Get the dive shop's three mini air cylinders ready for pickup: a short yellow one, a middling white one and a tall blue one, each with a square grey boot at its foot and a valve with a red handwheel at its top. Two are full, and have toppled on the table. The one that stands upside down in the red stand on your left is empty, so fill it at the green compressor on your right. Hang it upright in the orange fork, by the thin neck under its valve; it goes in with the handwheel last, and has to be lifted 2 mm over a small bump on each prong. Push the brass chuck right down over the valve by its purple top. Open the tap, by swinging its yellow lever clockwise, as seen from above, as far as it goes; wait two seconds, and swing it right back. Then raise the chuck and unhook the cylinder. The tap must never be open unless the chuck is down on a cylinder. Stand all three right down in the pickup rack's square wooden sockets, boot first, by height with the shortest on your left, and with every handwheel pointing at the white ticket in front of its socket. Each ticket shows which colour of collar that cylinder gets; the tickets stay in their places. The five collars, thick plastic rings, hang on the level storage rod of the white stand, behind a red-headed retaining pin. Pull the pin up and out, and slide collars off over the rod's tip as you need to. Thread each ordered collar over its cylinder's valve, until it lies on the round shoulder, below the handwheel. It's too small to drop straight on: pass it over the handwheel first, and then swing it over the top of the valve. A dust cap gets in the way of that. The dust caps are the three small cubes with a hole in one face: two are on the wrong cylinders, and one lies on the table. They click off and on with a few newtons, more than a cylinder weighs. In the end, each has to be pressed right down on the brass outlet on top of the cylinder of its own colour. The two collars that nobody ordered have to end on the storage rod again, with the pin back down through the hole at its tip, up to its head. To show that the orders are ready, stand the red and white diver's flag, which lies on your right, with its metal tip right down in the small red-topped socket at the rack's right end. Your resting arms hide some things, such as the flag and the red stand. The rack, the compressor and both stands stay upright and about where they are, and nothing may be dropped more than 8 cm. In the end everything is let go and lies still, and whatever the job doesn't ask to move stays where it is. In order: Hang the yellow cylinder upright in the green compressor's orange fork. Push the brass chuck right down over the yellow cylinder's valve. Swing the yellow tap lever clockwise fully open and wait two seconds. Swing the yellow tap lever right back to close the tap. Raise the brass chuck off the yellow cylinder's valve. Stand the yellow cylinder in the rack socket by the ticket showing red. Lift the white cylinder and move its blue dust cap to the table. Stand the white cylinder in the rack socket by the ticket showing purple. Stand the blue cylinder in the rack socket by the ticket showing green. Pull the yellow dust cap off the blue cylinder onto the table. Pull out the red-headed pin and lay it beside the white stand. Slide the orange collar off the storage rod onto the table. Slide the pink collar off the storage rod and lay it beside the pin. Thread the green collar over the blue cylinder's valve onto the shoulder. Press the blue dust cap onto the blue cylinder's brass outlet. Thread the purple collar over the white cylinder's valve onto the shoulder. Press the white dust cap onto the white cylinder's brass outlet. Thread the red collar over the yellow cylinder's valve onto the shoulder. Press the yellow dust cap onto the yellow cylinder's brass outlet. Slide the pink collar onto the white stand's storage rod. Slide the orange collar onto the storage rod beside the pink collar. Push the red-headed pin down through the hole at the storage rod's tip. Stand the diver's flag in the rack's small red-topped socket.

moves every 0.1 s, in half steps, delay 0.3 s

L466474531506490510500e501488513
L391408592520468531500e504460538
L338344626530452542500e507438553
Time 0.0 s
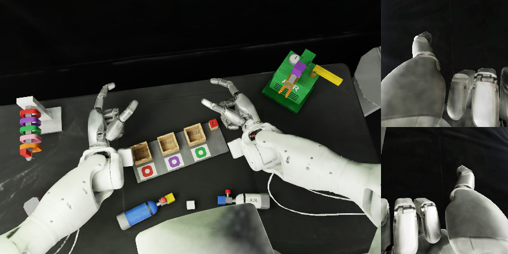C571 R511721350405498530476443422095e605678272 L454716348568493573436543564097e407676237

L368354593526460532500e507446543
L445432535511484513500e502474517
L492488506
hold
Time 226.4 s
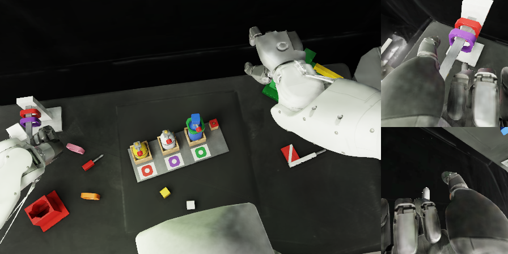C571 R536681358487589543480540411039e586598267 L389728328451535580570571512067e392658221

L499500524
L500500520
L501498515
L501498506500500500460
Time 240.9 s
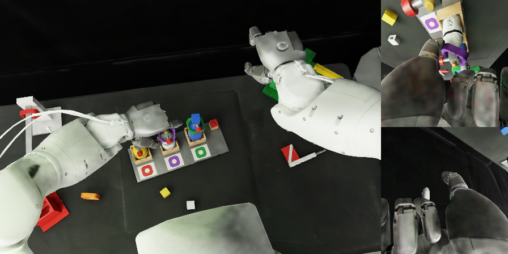C571 R536681358487589543480540411039e586598267 L481729326524596511564475573051e424633260

L498506498481480485490
L499506496481478485490
L499506496481478485490
L500506498480478487490
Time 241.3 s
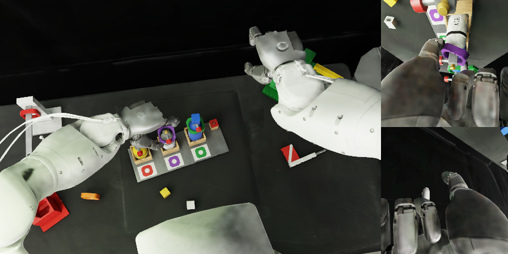C571 R536681358487589543480540411039e586598267 L481731326535594502549480585051e421638259

L500508500480478489490
L500508498480478489490
L498506498480478489490e484516490
L498506498487486495490
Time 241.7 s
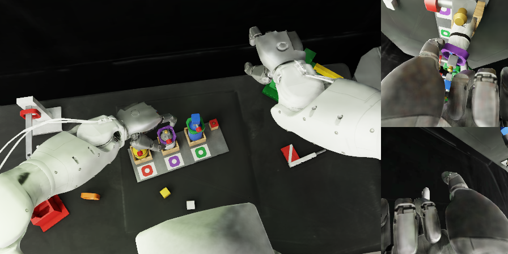C571 R536681358487589543480540411039e586598267 L481732325544590495532489594051e419641258

L498506500494492499490
L500506500497496497490
L500508498497496497490
L500508498496496499490
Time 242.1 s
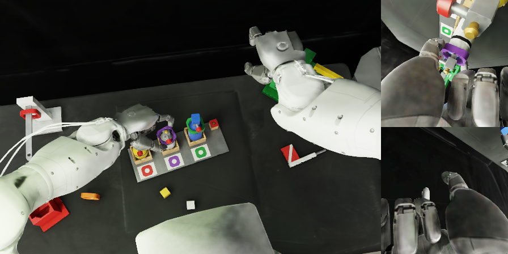C571 R536681358487589543480540411039e586598267 L480733325549587492520497598051e417643257

L500506500496496499490
L500504500
hold
hold
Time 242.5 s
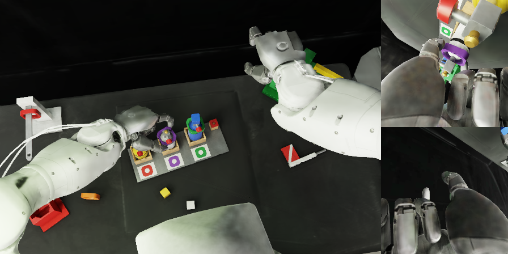C571 R536681358487589543480540411039e586598267 L480735325550586491518499598051e417644257

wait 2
L500502500498500500521
L500502500498500500521
L500500498500500500518
hold
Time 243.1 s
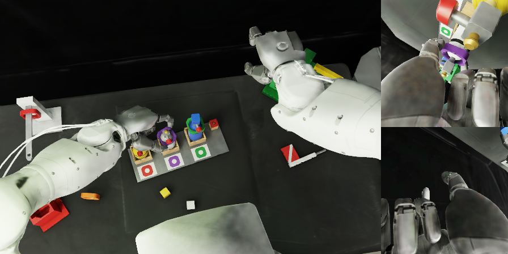C571 R536681358487589543480540411039e586598267 L480735325550586491517500598051e417644257

hold
hold
hold
L496492501
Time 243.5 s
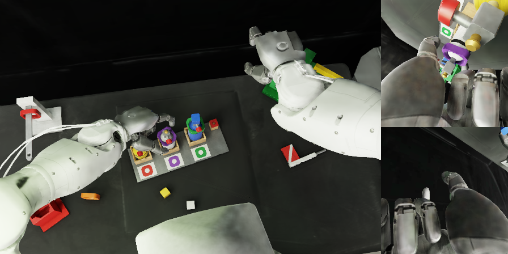C571 R536681358487589543480540411039e586598267 L481735325550586491518500598066e417644257

L489484502
L487480503
L489478502
L489478502
L487480501
L492490500
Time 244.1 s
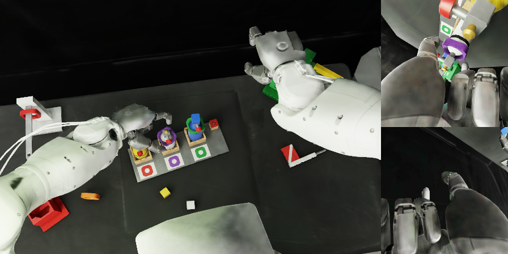C571 R536681358487589543480540411039e586598267 L478731325550586491518500598066e415642256

hold
hold
hold
R479506491500488498500e495500503
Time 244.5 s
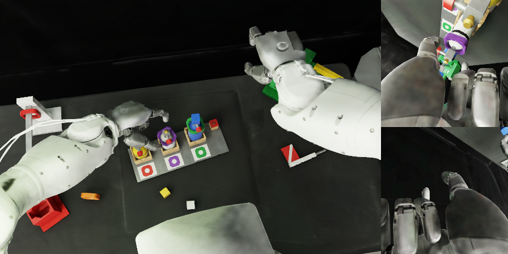C571 R536681358487589543480540411039e586598267 L477728326550586491517500598066e414640254

R431526462498458491500e488504510
R387552421496426483500e480508516
R378568388492412480500e475510519
R402564382490418481500e476510517
R443544415493446486500e485506511
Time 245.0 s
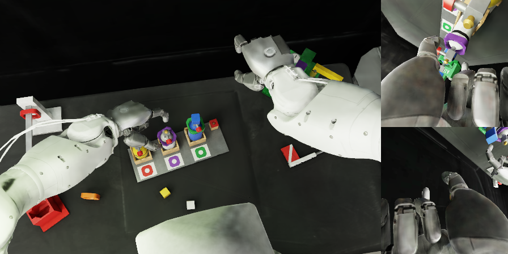C571 R522686349481591537511539409039e584599269 L477728326550586491518500598066e414640254

R481518465497480495500e495504505
R497504493
hold
hold
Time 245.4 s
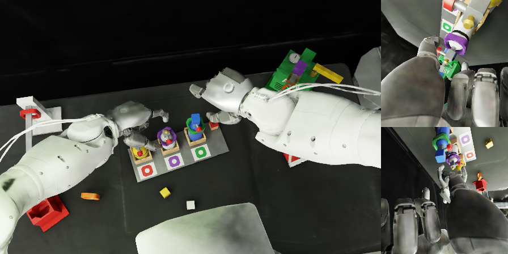C571 R508696332477595523550532419039e580600271 L477728326550586491518500598066e414640254

hold
R494512492498494498500e494506507
R474546472494474492500e484524525
R454588440486450489500e469548546
R449620407481432485500e458572558
R457640380477420483500e453590561
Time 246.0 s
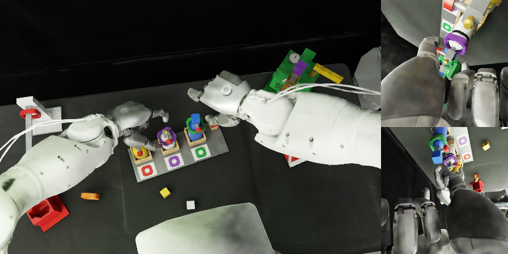C571 R506700329477596519558529424039e578604275 L477728326550586491518500598066e414640254

R473644363475416482500e451604555
R491634359473420484500e453608543
R507614370474430488500e460600530
R513584398481446492500e469580518
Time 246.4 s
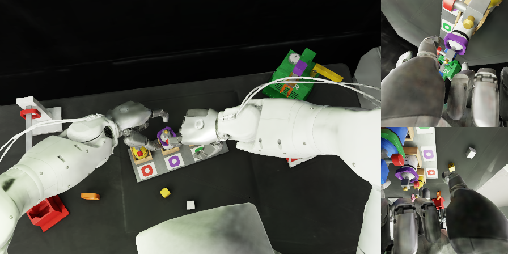C571 R497732301489599488596508472039e569623286 L477728326550586491518500598066e414640254

R510548439489468495500e482548508
R505518479497488497500e493518503
R501502496
hold
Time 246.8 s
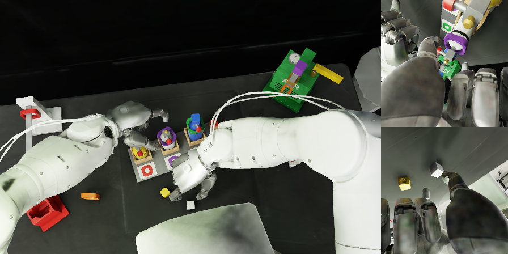C571 R499747283500597475600501505039e563637290 L477728326550586491518500598066e414640254

hold
hold
R500510498
R501520496
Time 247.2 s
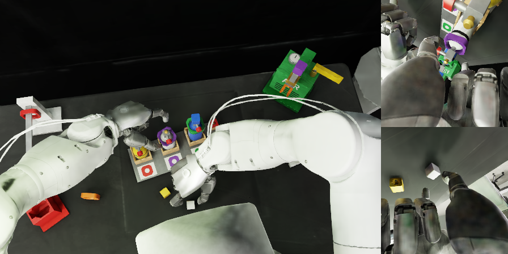C571 R499747283501597475600501506039e562639291 L477728326550586491518500598066e414640254

R499524494
R499524496
R501522494e508524502
R501522494e510524502
R500514498
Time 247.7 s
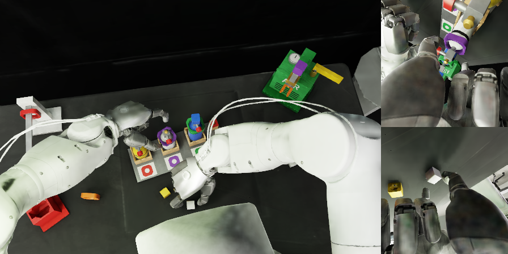C571 R499752282501597475600500506039e562642291 L477728326550586491518500598066e414640254

R500508498
R500510498
R500508498500502500460
R498502500500502500460
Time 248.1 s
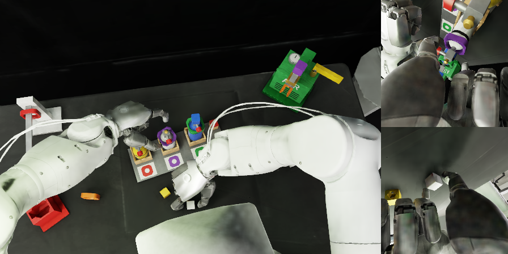C571 R499755281501597475600500506040e563645291 L477728326550586491518500598066e414640254

R500500500500500500485
R500500500500500500486
R500500500500500502486
R500490500
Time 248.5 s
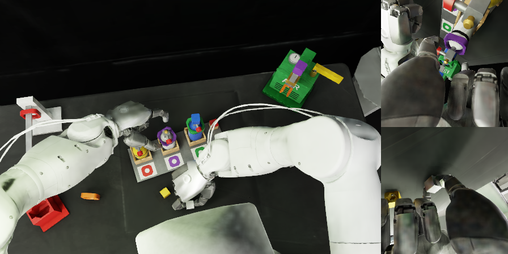C571 R499756281501597475600500505016e563645291 L477728326550586491518500598066e414640254

R500482500
R500480500
R500480500
R500478500
R500478498
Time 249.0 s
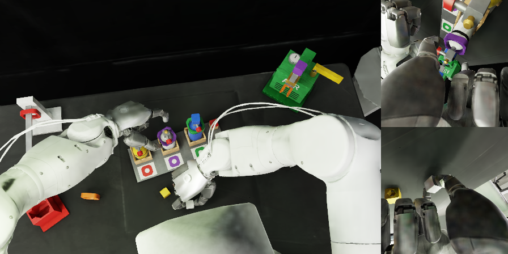C571 R499753281500597475600501505016e563643291 L477729326550586491518500598066e414640254

R500480498
R500480500
R500488500
hold
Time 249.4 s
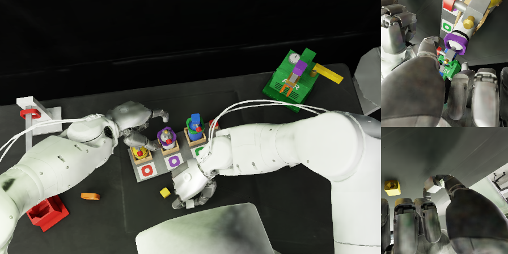C571 R499748281500597475600501505016e565640291 L477729326550586491518500598066e414640254

hold
hold
L426474547510484508500e487484487
L283418619527456525500e462458459
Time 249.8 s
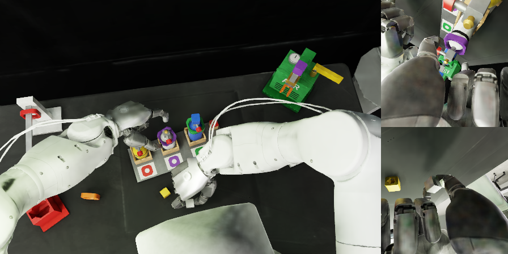C571 R499747281500597475600501505016e565639291 L477729326550586491518500598066e413639253

L330432591520464519500e471468467
L376444552516474512500e479478475
L424466530509486506500e489486485
L471486512503494503500
hold
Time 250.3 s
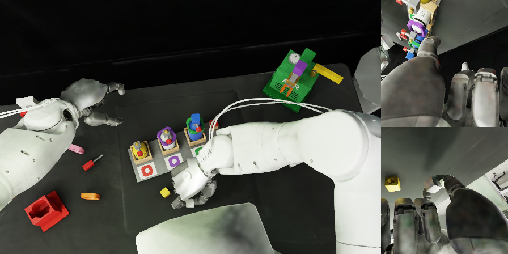C571 R499747281500597475600501505016e565639291 L443716343538591514495487599067e409635249

hold
hold
hold
R483486519502512502490e508496500
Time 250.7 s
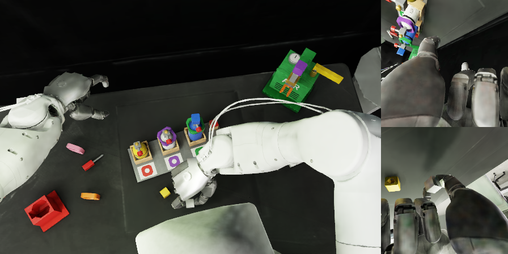C571 R499747281500597475600501505016e566638291 L440714344537592516492485599067e408633247

R449448564502544511490e535488498
R426402619502576517490e563480494
R436374646500586520490e576476488
R463376635496576520490e571480487
R488414590495550511490e548488488
